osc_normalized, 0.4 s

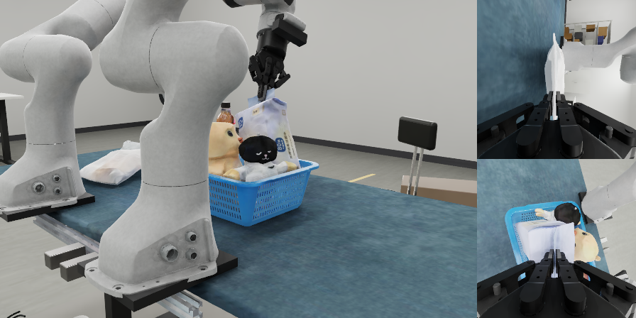R 382 -101 265, -45 -23 -86, -88 25 39, 4. L 370 403 71, -94 -23 -24, -23 -6 97, 5. Camera -433 -838 342, 69 70 -21, 71 -70 0

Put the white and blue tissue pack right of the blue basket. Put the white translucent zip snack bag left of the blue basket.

[0.014, 0.004, 0.226, 0.033, -0.014, 0.008, 1.00, 0.000, 0.000, 0.000, 0.000, 0.000, 0.000, 1.00]
